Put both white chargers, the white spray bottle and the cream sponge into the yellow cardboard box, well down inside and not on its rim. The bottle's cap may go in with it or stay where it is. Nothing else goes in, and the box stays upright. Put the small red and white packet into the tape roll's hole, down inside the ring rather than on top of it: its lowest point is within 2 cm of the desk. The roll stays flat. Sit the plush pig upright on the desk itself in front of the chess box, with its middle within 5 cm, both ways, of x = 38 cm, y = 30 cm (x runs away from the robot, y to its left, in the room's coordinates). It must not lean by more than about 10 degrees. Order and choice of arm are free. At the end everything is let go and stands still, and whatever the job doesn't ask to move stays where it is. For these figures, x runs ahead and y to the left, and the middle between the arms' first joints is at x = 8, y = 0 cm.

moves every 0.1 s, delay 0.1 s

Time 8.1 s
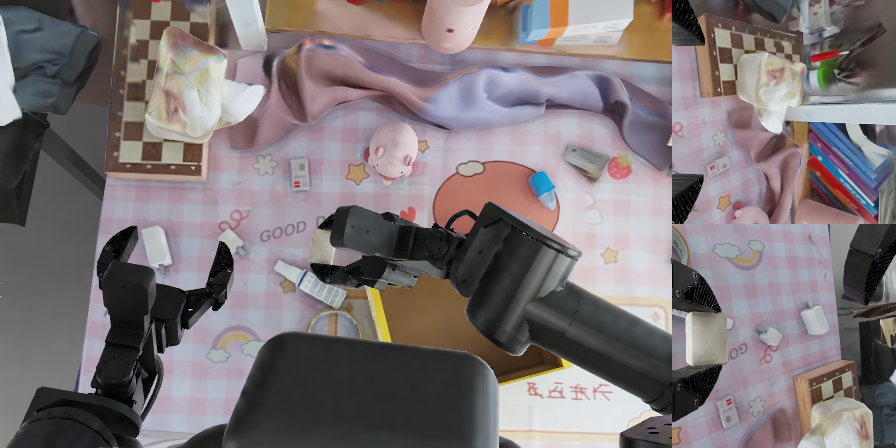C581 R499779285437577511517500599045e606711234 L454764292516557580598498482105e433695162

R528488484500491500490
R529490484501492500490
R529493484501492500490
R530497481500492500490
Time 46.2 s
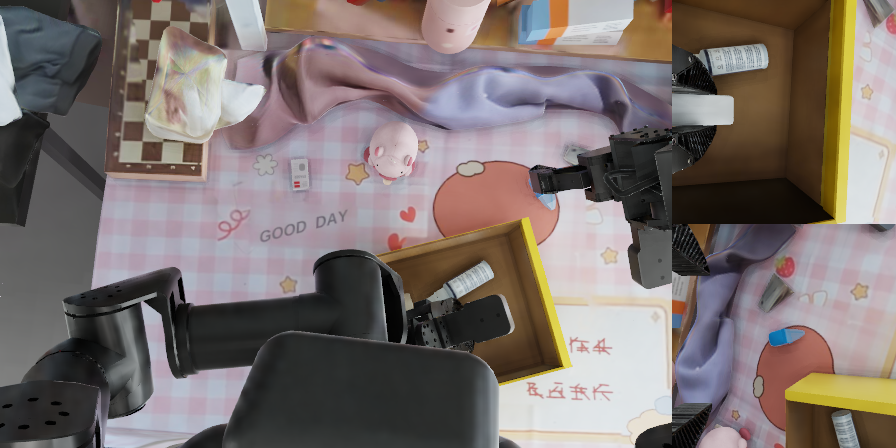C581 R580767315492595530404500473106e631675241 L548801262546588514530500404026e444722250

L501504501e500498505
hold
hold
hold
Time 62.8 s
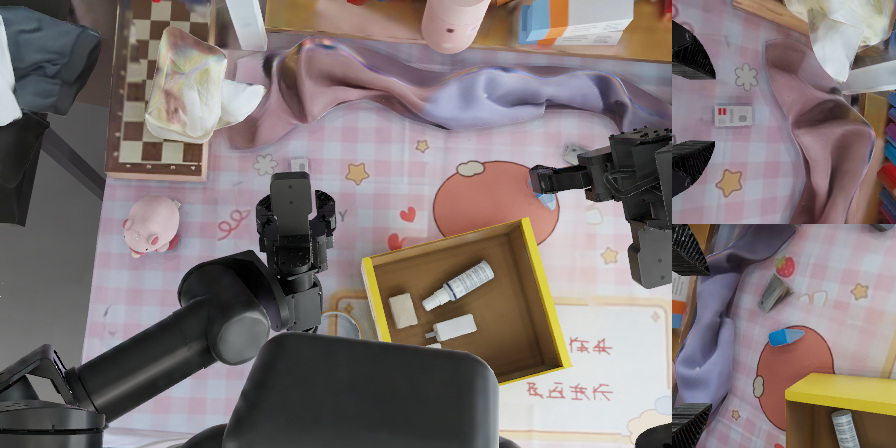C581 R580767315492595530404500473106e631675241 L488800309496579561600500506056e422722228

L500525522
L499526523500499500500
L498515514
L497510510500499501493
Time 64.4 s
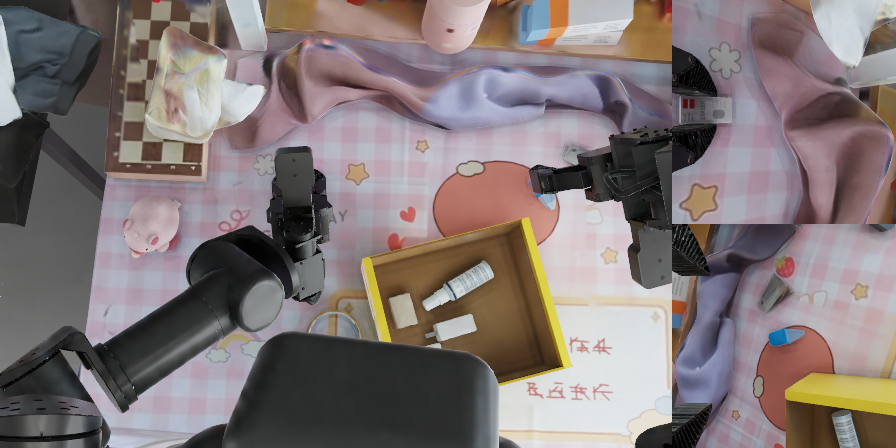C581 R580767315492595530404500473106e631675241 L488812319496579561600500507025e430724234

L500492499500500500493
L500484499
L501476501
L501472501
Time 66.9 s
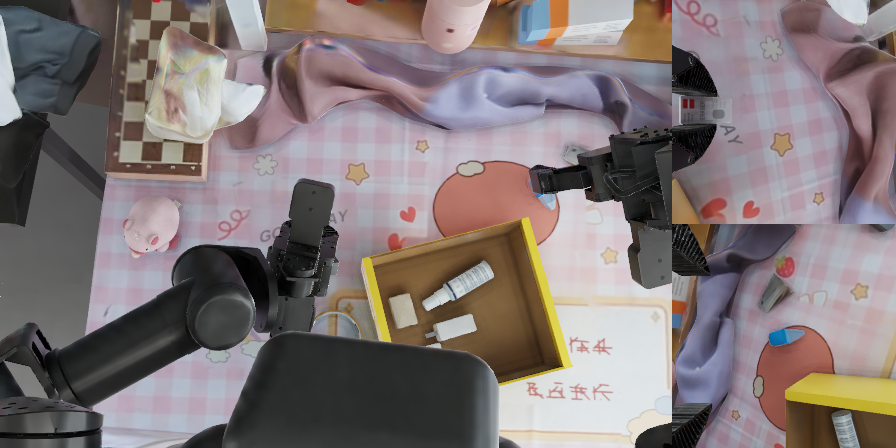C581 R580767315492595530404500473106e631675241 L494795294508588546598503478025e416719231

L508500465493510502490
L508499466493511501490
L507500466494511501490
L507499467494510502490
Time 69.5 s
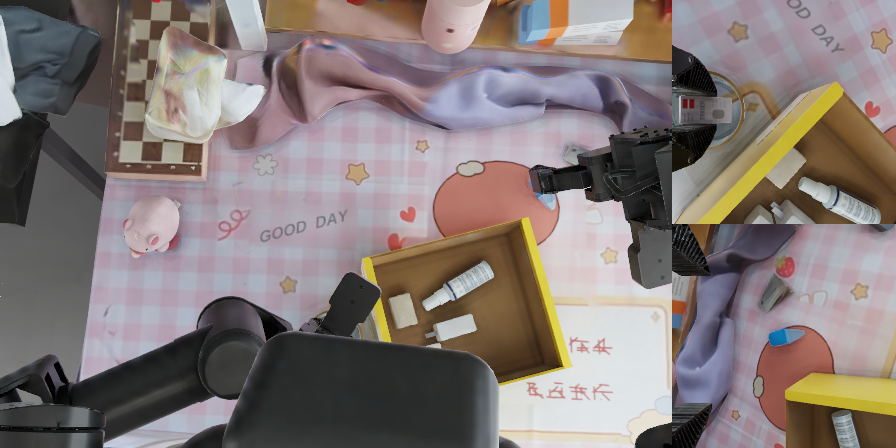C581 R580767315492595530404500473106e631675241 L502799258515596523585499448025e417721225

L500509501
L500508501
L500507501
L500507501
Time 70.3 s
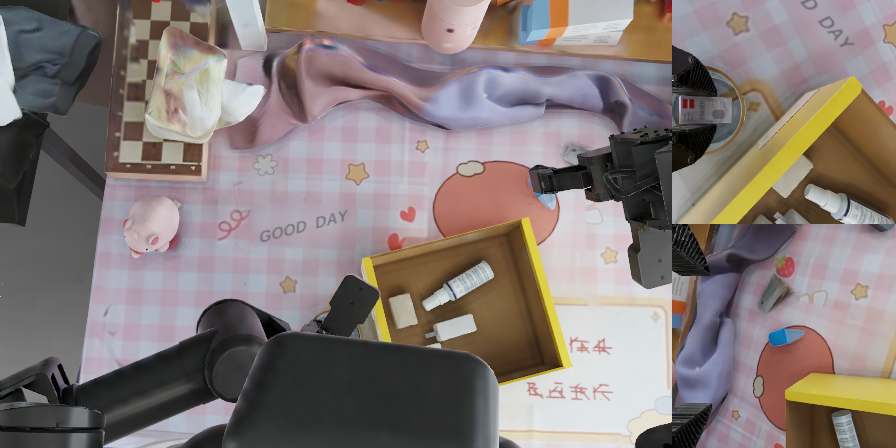C581 R580767315492595530404500473106e631675241 L502805258515596523585499448025e418721225

hold
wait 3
L500500500500501500514
L500500500500501500507
L500499500
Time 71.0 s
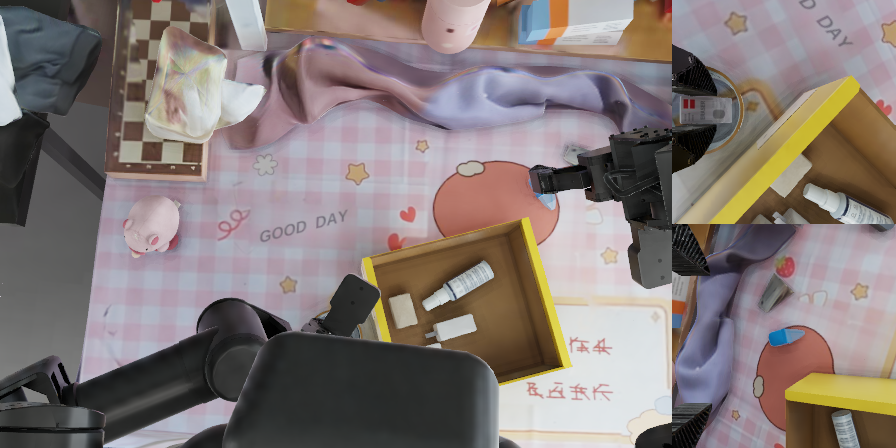C581 R580767315492595530404500473106e631675241 L503805259515596523585499447031e418721225

hold
L500492500
L500485500
L500474501
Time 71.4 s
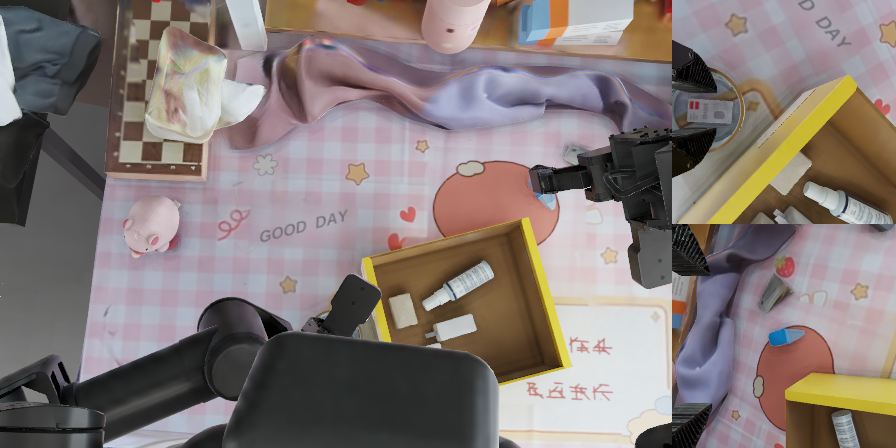C581 R580767315492595530404500473106e631675241 L503803258515596523585500447031e418721225

L499467500
L501464501500500500540
L500464501501500500540e503502494
L502478501501500499540e503502493
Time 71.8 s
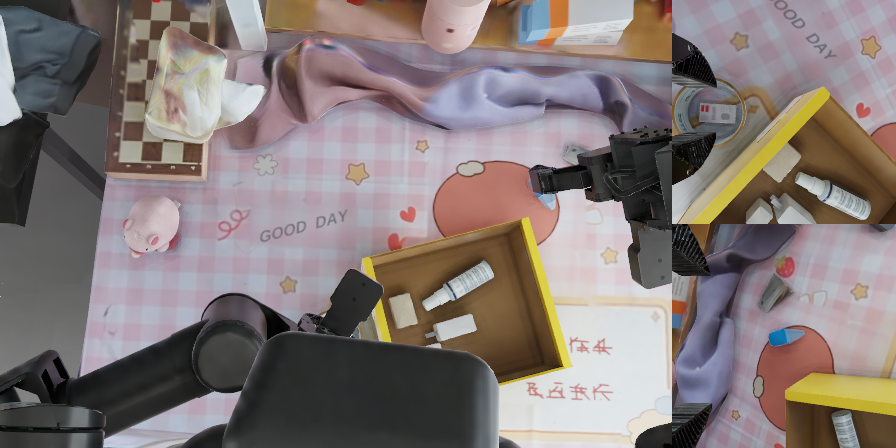C581 R580767315492595530404500473106e631675241 L502788259514596523585501447059e417721225

L502493499500499499540
L500500499499500500535
L500500499499500500524
L500500501500500500511
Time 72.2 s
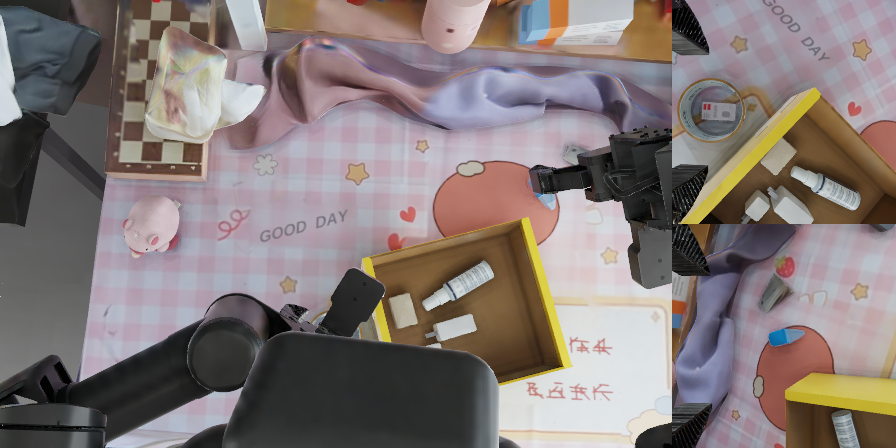C581 R580767315492595530404500473106e631675241 L503786258515596523585500447098e418721223

hold
hold
hold
hold
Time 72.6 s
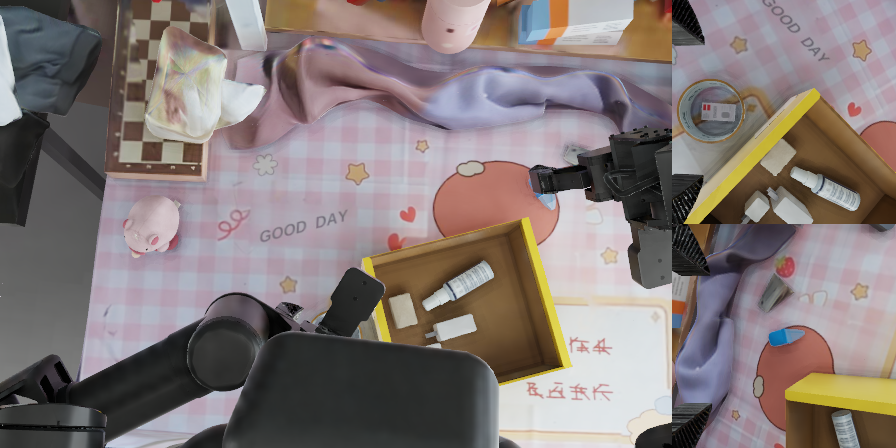C581 R580767315492595530404500473106e631675241 L503786259514596523585500447106e418721223

hold
hold
hold
hold
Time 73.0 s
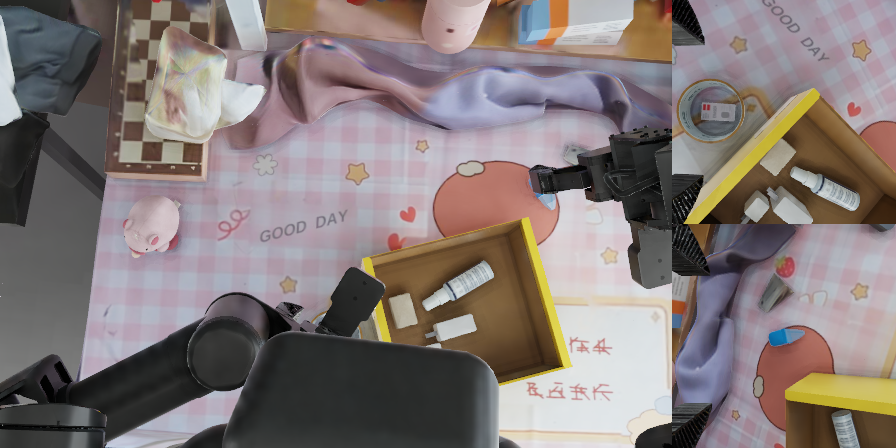C581 R580767315492595530404500473106e631675241 L503786259515596523585500447106e418721223

hold
hold
hold
hold
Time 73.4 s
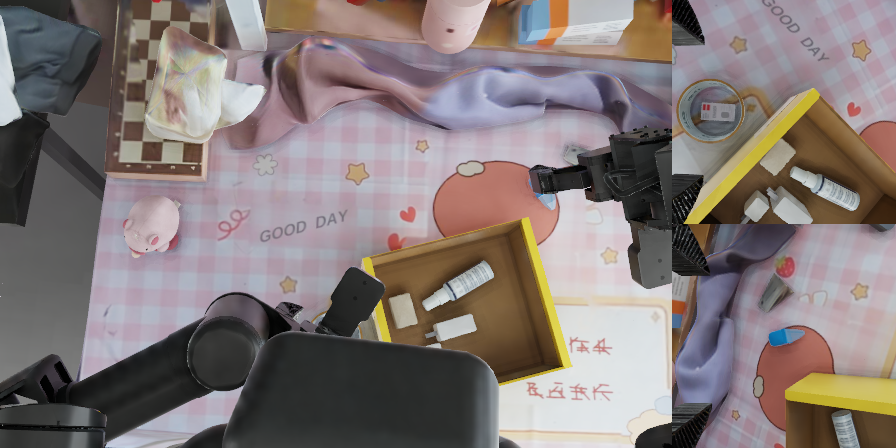C581 R580767315492595530404500473106e631675241 L503786259515596523585500447106e418721223

hold
hold
hold
hold
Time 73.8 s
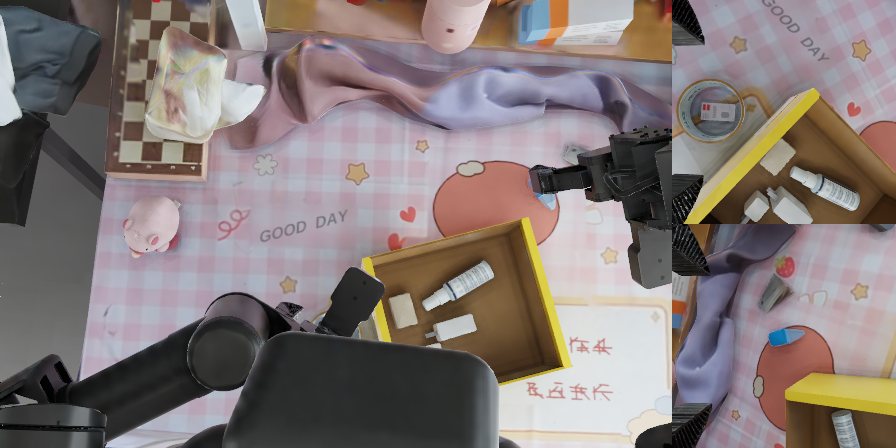C581 R580767315492595530404500473106e631675241 L503786259515596523585500447106e418721223

done
